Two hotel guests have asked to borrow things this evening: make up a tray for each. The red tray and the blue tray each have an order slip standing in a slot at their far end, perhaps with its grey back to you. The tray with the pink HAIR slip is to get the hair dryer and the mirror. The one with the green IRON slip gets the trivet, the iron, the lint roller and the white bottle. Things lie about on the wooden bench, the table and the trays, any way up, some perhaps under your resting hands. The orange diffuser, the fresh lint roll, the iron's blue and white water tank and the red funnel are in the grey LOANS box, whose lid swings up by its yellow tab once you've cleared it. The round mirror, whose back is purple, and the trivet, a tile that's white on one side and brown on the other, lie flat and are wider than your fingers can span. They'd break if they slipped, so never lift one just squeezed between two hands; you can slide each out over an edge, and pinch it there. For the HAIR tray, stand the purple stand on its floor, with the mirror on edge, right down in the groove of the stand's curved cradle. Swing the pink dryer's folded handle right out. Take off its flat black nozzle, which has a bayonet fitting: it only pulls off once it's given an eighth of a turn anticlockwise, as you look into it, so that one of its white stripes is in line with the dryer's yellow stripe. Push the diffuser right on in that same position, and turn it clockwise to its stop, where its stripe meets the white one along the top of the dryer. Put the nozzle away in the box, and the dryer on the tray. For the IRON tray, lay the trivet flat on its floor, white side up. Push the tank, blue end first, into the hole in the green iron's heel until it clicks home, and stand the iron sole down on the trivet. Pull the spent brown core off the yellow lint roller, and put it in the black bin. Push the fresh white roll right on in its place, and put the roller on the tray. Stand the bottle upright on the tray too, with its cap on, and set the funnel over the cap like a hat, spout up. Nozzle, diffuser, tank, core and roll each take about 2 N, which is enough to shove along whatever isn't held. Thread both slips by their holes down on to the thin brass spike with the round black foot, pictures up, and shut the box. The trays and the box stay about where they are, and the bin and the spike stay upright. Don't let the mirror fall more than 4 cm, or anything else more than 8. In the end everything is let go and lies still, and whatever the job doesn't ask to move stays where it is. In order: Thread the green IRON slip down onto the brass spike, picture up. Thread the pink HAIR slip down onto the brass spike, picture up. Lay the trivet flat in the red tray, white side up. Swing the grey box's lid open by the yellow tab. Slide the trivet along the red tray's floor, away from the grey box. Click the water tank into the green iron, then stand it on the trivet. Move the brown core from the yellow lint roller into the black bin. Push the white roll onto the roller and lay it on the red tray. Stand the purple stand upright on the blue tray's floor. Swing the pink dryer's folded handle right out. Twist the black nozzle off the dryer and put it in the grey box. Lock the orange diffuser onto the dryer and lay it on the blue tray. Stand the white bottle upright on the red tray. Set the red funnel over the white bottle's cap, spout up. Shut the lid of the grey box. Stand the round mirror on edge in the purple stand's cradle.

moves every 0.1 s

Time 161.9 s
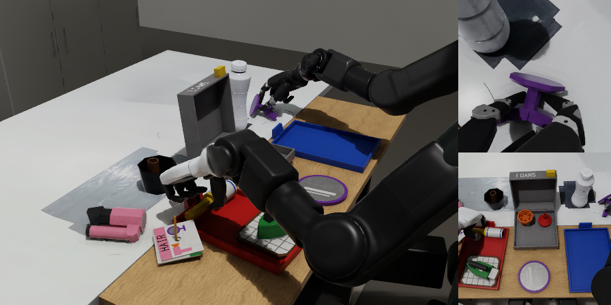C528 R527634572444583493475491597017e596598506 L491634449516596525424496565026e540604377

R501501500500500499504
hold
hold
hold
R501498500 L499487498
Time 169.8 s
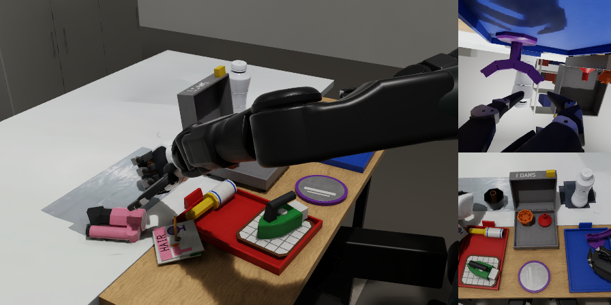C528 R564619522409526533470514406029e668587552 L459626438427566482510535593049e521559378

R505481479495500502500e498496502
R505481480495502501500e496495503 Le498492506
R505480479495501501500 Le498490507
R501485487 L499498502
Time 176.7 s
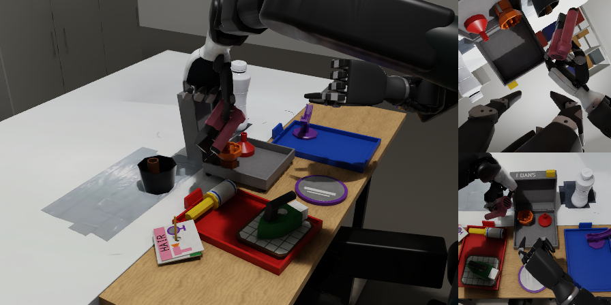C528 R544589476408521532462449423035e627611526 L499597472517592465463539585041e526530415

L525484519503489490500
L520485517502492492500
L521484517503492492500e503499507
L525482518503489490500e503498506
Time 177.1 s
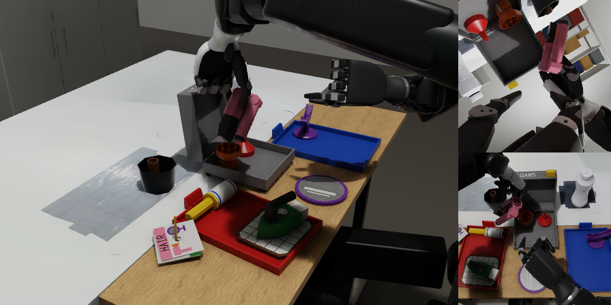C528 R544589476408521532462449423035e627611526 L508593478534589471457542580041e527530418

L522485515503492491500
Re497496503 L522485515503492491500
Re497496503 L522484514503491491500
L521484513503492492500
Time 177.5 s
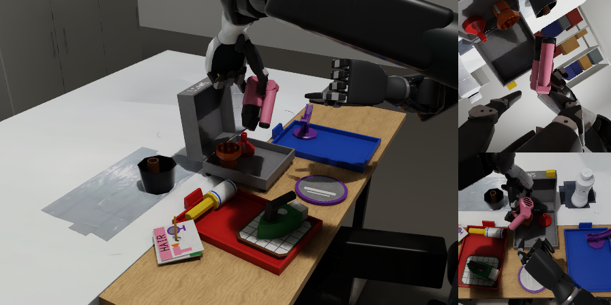C528 R544588475407520532462448423035e627610526 L517589483549585479453546575041e528529420

R499501502 L513488508502496496500
R500501502 L511490507502496497500
L511490507502495496500e504487502
L511489507502496496500e505486502
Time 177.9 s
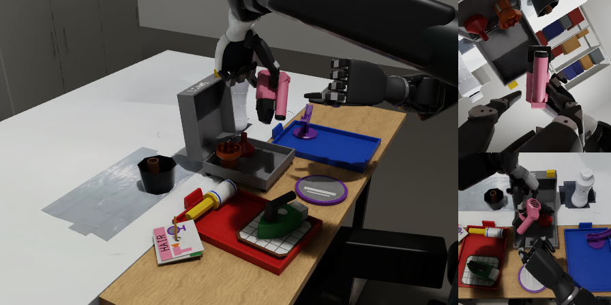C528 R543589476408521532462449423035e627610526 L522587485556581483452548573041e529528420

L506490505502497499500
L506490505502497498500
L507491505502497497500
L506492505502497498500
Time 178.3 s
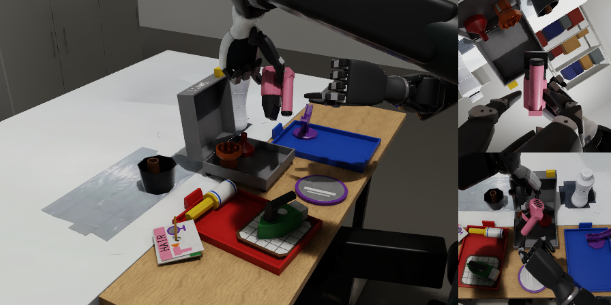C528 R544589476408521532462449423035e627610526 L525585487559580486451549572041e530526421

L506492504502497498500e505487502
L506492504502497498500e506486503
L500492502
L499493502
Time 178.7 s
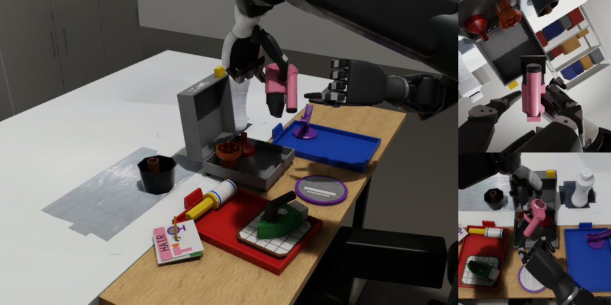C528 R544589476408521532462449423035e627610526 L527584487561578489450549571041e531523421

L500495502
L500496502
L500495502
L500495502
L500496502
L500498501
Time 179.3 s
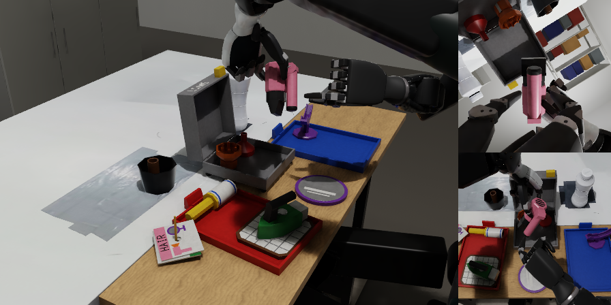C528 R544589476408521532462449423035e627610526 L527583487561579489450549571041e531522421

hold
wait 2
R491502503
R482504505499501499500
R479504507
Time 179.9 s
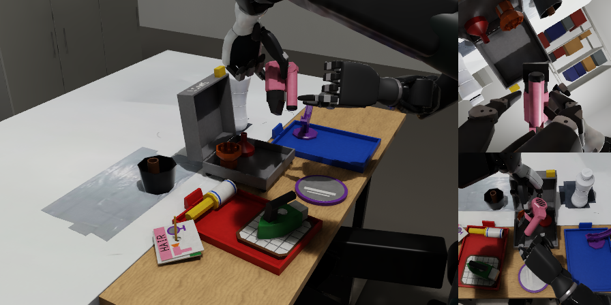C528 R540591478408522533460449424035e626609527 L527583488561579489450549571041e531522421

R481501506
R486500503 Le505493504
R490500502 Le505491505
R495499499500500501494 L498500499
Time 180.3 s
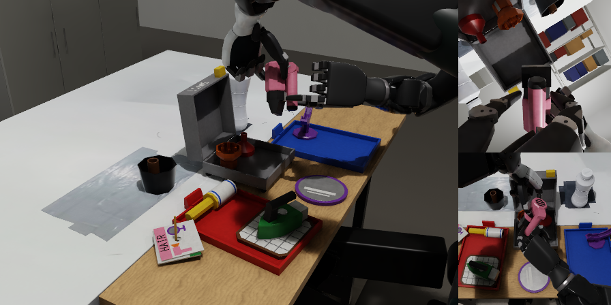C528 R535591479409522534460449424035e624608527 L527583488561578490449549571041e532520422

R498499499500500501494
R499499498500499500488
R499499499500499500488
R500499499500499501488
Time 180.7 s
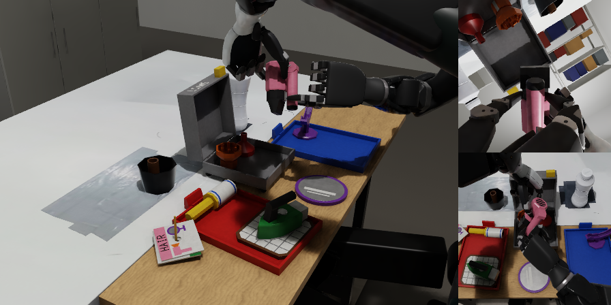C528 R535591479408522533460449424021e624608527 L527583488561579489450549571041e532520422

R500499499500500501489
R500501500500500500492
R500500500500500500495
R500500500500500500495
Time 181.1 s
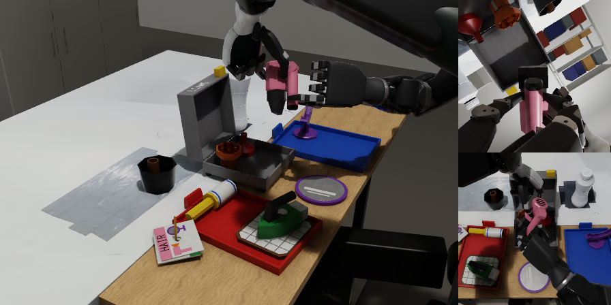C528 R535591479408521533461449424019e623607527 L527583488561579490450549571041e532520422

R504499499498496494504 L498498501502504506500
R508499499495492488500 L496496502505508512500
R510494500495491487500 L499493504507510514500
R510491500496491488500 L500491503508510513500
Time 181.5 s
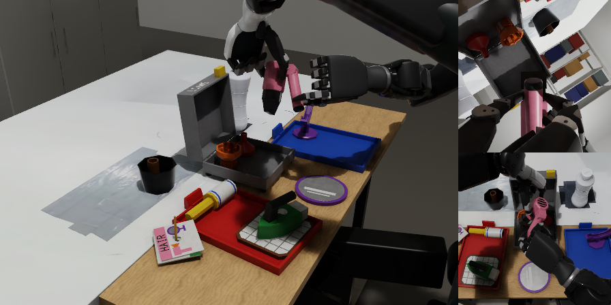C528 R537591478410539521460448425019e623602532 L526583489547588489451536579041e533517420

R509490501496491488500 L500491503508510513500
R509490501495490489500 L500491503508510513500
R508490502496491489500e498475519 L501491504508510514500e507482493
R507490503496491488500 L501491503507510514500e508481494
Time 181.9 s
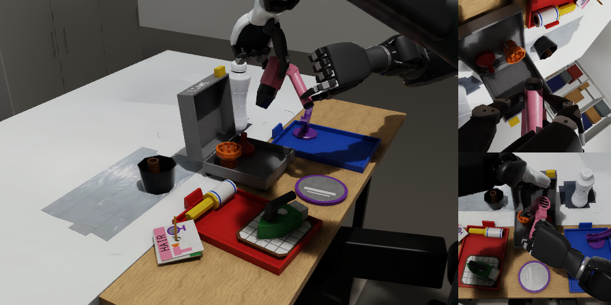C528 R541589477418557504460448425019e622593539 L526581491529595494457519589041e534512417

R506490503496492489500 L500491502506509514500
R505490504497492492500 L500492502506507512500
R504492503498493493500 L501494501505506509500
R505491503497493491500 L502494501505507510500
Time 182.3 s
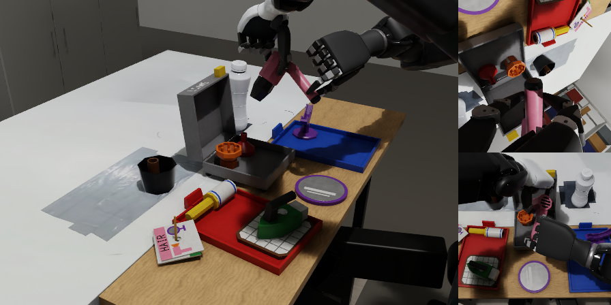C528 R544587477428568491460448425019e622585544 L526579492513599500465505594041e536508415

R506490503495491489500 L501494501506509513500e507487496
R503492504498494494500 L501495500504506508500e507489498
R499494504e500485507 L500496499501502503500
R500498501e500491504 L499499499
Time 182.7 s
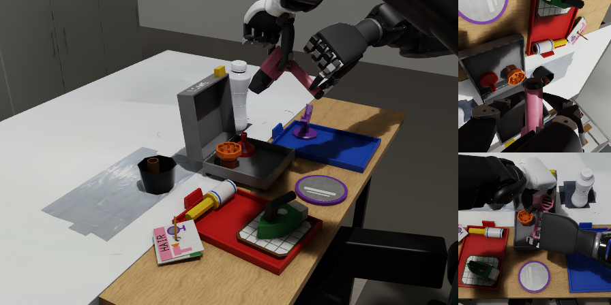C528 R545585478434573484461448424019e621579547 L527577493505600505471497596041e537505415

L499502498
L499502498
L499502498
L499502498
L499502498
L499501499
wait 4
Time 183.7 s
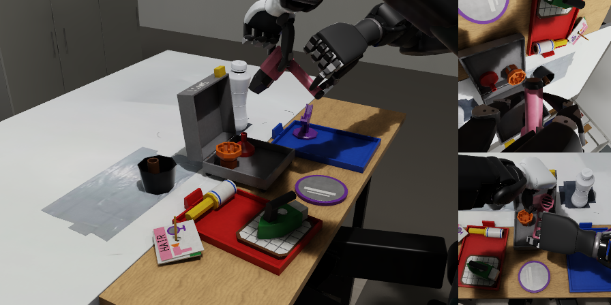C528 R545585478434574484461449423019e621578548 L527577493505600505472497596041e537505415

R500500500500501500527
R500499500500501500527
R501499500500500500515
R501499500e500491504 L502498502
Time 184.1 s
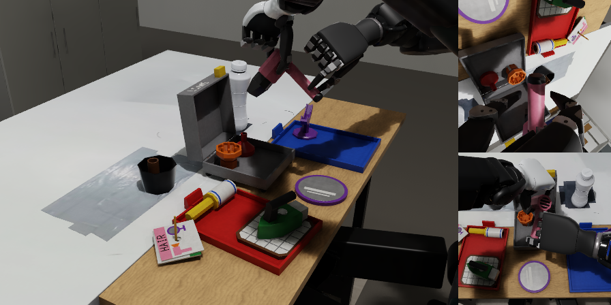C528 R545585478434574485461449424035e622577548 L526578492504600503471498596041e537505415

R508491501e504485508 L502498502e507492504
R514482503 L501498501e509490506
R515479498501501498500 L498502498509501500500
R513482492501501494500 L499507496517502498500
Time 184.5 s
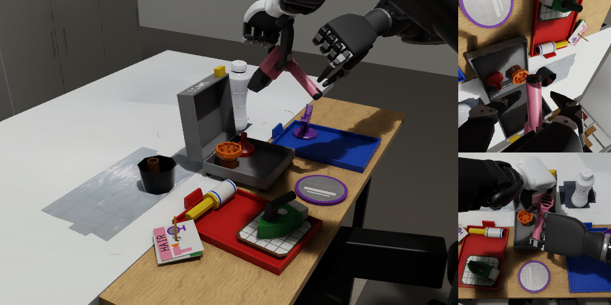C528 R550580478438577485457451424035e622571550 L527577493504599513474489596041e537504413

R505489482501500491510 L496515486519500495500
R497495476501500490510 L493520481518499493500
R494500469500500488513 L495520481518499493500
R493504466500499487510 L495520481519499493500e482527474
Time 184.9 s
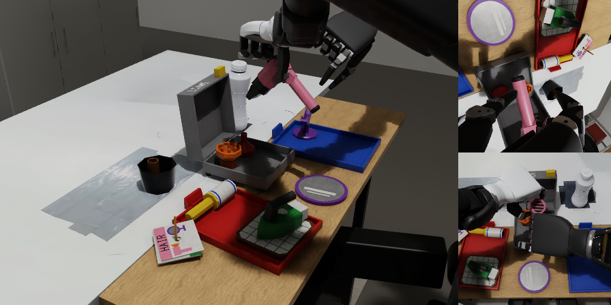C528 R550580471451586486448458425047e611566546 L525581489510591540474464590041e528514401

R492508463501498486508 L498521479518499493500e485528477
R492512461501498485505 L499522477516500494500
R494508469500498490500 L499517483511499495500
R498502482500498496500 L500519480511498494500
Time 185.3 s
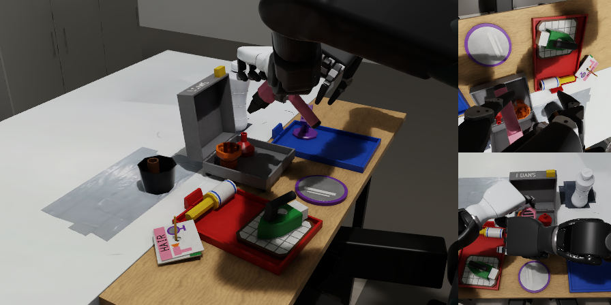C528 R547583460465593486443467424051e600563537 L525586483516580558472447580041e523525393

R500501493 L503518477517499494500
R500501498 L504523470519498493500
L503531465517497491500e493552469
Re499494501 L505530466517496491500
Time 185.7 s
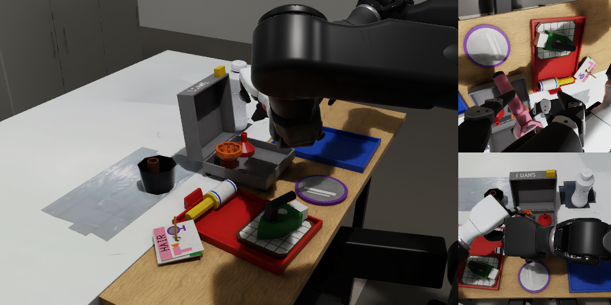C528 R547584459466593486443468424051e599563536 L527591474519560578470428563041e520541383

R500502499e499494501 L505529467517495490500
L507528469517494490500e507563466
L508526471517493490500e516574456
L507524472518491490500
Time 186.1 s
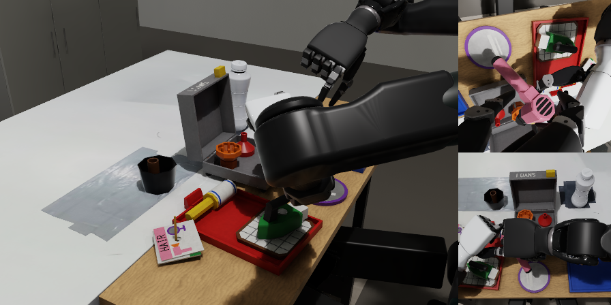C528 R547584459467593486443469424051e599562536 L530596465519536592461417540041e523564371

L507524473517490489500
L511521477517490490500
L516516481518490491500
L520512485518489492500
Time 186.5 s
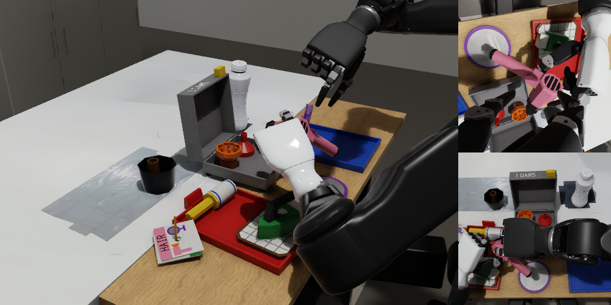C528 R547584459467593486443468424051e599562536 L532599458507512599454412514041e537590359

L521509487518488492500
L524505489518488494500
L526501490518488495500
L526498492517489496500
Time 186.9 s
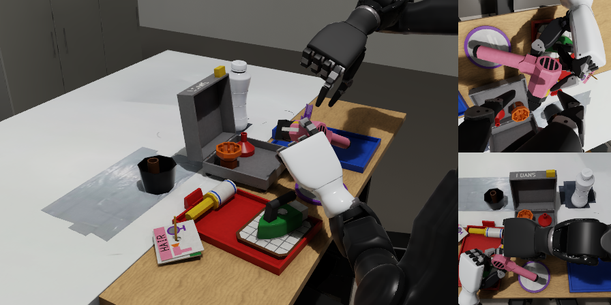C528 R547584459467593486443468424051e599562536 L540598454492489599454412486041e557612357

L524497494515491497500
L520497496512493497500
L516496498510495498500
L515495499509497499500e536518512
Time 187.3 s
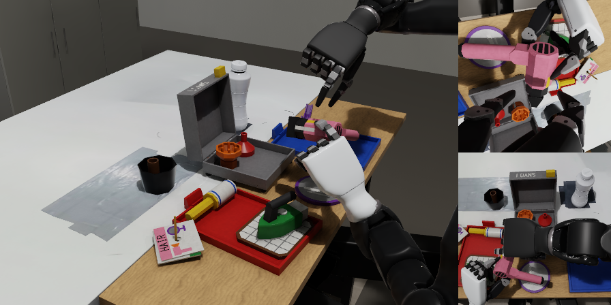C528 R547584459467593486443469424051e599562536 L546596452481476595458414470041e574622361

L513496499508498499500e532515512
L511497500507498498500
L511497500507498498500
L512495501507499499500e526510512
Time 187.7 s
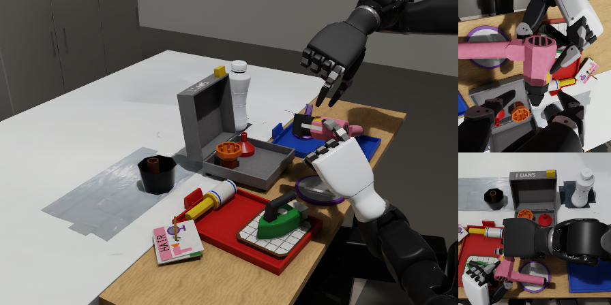C528 R547584459467593486443468424051e599562536 L549595452477470592461416463041e583626364

L512495500507499499500e528510513
L509498500505500498500
L506499501504501498500
L505498502503502499500e507502504
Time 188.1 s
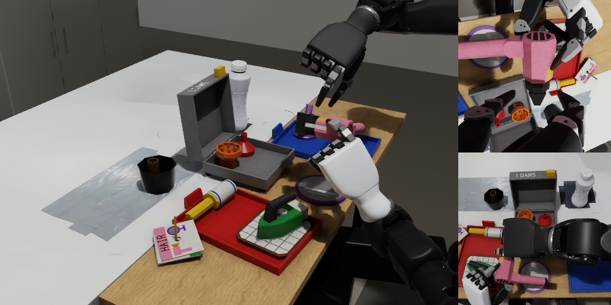C528 R547584459467593486443468424051e599562536 L550595451474467591462417459041e589628366

L505497503503503499500e506502504
L505497502503503498500
L506498502503502498500
L505498501502502499500
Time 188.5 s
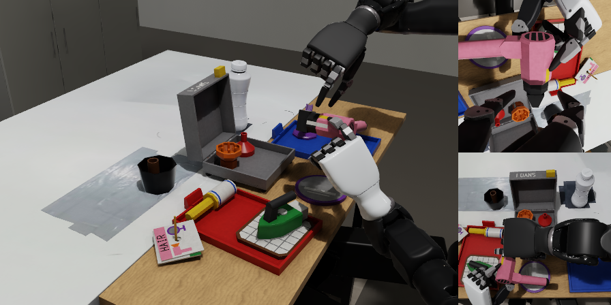C528 R547584459467593486443468424051e599562536 L551594452475466591462417459041e590629367

L502498500
hold
hold
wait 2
R497509499500501499500
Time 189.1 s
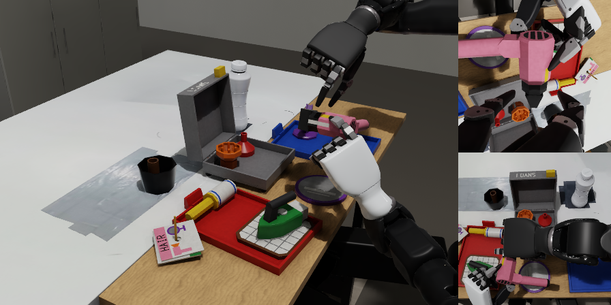C528 R547584459467593486443469424051e599562536 L551594452476465591461418458041e590629367

R493518498
R492522497
R495523495
R497518495
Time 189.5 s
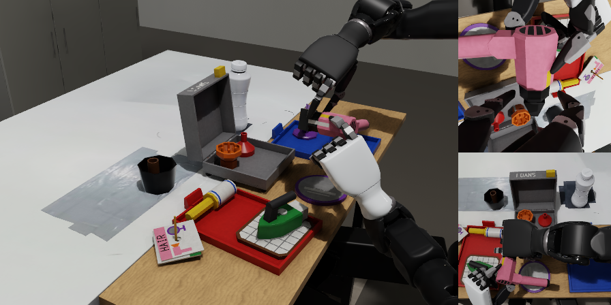C528 R544591459467593487442469425051e598566535 L551594452476465591461418458041e590629367

R499513496
R500506497500500499494
R501503498500500500494
R501502499500499500488
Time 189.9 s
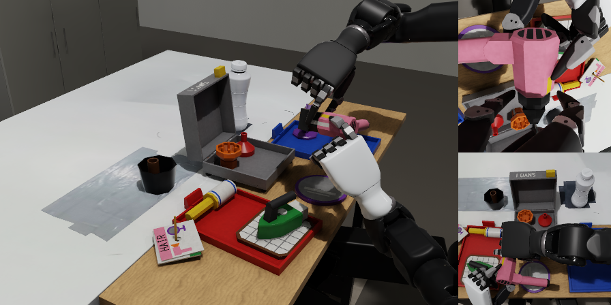C528 R543593458467593487442469425047e598567534 L551594452476465591461418458041e590629367

R501502500500500500488
R501501500500500500488
R501501499500499500488
R500501500500500500488
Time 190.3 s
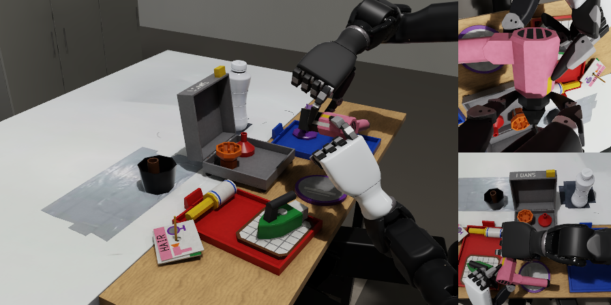C528 R543593458467594487441469425035e598568534 L551594452476465591460418458041e590629367

R500501500500500500494
R500500500501500500494
R500500500494500504494
R500499499488501509504
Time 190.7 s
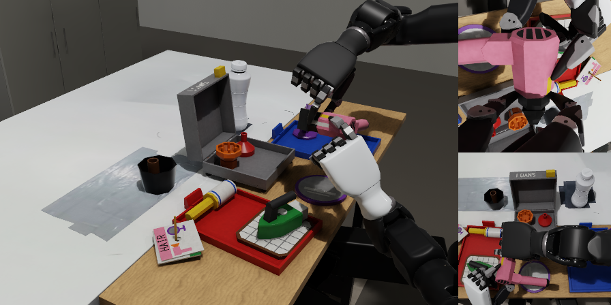C528 R543593458463591483443463426035e600571535 L551593452476465591461418458041e590629367

R502503501485502509500
R503504502484502509500e530545505 L501501501
R502504502484502509500e531546502 L501501501
R502505501483502509500
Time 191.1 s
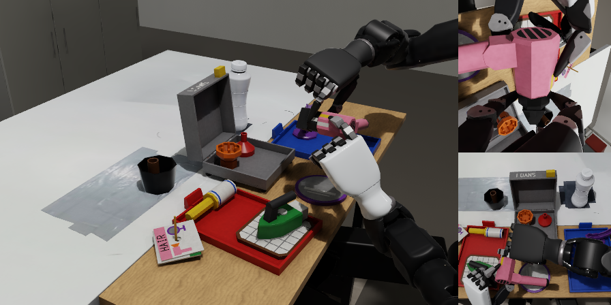C528 R543592458449579466450441437035e610585537 L551593451476465590461418458041e590629367

R503505501483502509500
R503505502484502509500
R502504502484502509500
R502505502484502509500
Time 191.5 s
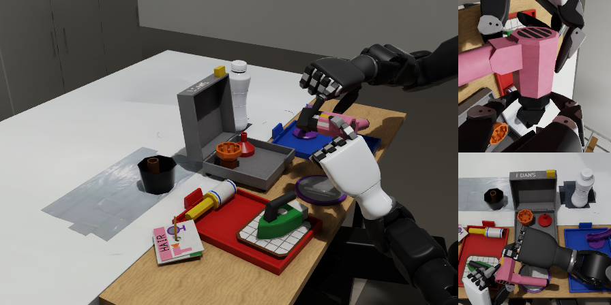C528 R543592458437561452460422452035e621598535 L551593451476465590461418458041e590629367

R502505501484502508500
R501504501485502508500
R500503501488502506500
R499503501491501504500
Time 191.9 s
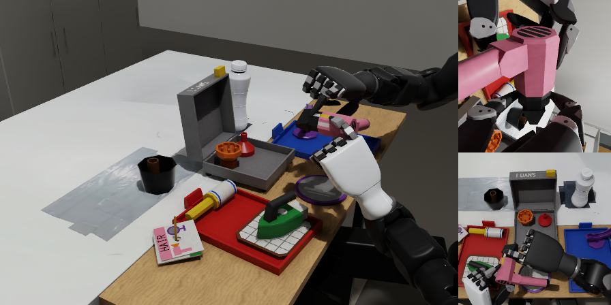C528 R543592459430545444469411468035e629606531 L551593452476465590460418458041e590629367

R494503504495500502500
R490502507
R491501507
R491500507
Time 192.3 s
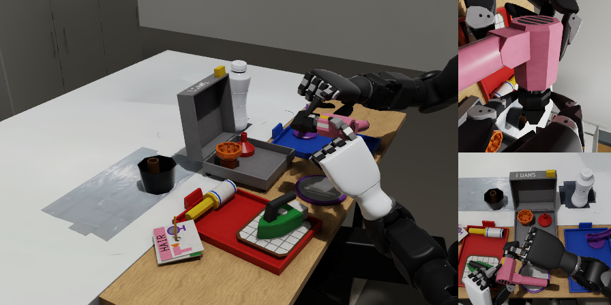C528 R541594461430542443469410471035e629607531 L551594452476466591460418459041e590629367

R492499505
R492498506
R492497505
R492497505
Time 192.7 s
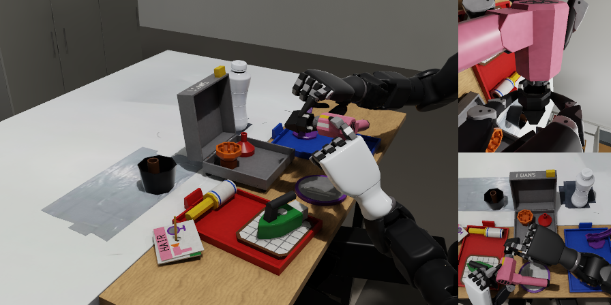C528 R538595463430543443469410471035e628606531 L551594452476466591460418459041e590629367

R492497505
R494497504
R496497503
R498497501
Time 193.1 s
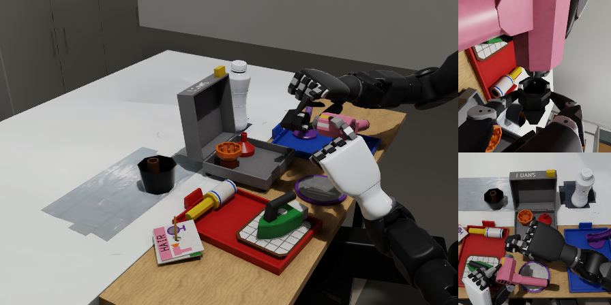C528 R537595464430543443469410470035e627606531 L551594452476466591460418458041e590629367

R499497500
R500497500
R500497500
R499497500
R499497500
R500498500
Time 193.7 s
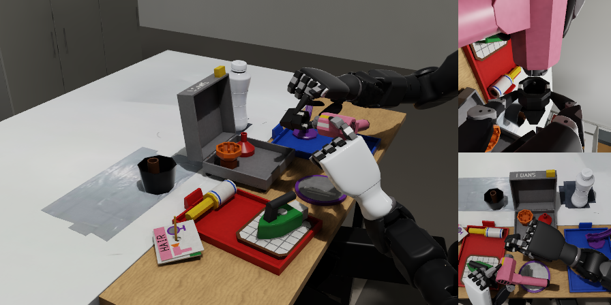C528 R537594464429542443470409470035e627605532 L551594452476465591460418458041e590629367

hold
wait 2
R498507507507502495500
R496513514513503491500
R495513519515503490500
